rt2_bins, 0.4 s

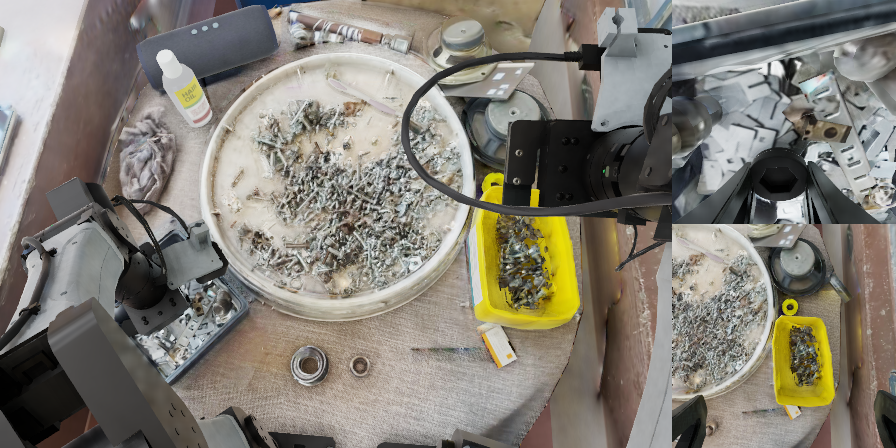R 271 -170 317, 47 0 -88, 1 -100 1, 98. L 188 267 25, -1 -2 -100, -77 -64 2, 33. Camera 58 1 718, 35 6 -93, 8 -100 -4

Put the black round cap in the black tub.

0 128 128 128 128 128 128 0 128 128 128 128 128 128 199
